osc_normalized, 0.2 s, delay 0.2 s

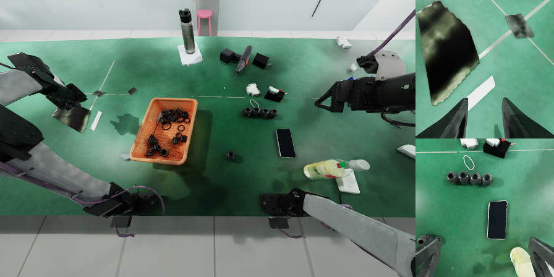R 271 -353 312, 48 1 -88, -1 -100 -2, 90. L 430 627 125, 36 44 -82, 76 -65 -2, 35. Camera 53 3 569, 39 0 -92, 1 -100 0

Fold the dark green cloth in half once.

[0.000, 0.000, 0.000, 0.000, 0.000, 0.000, -1.00, 0.070, 0.119, -0.104, 0.019, -0.020, 0.097, 0.24]
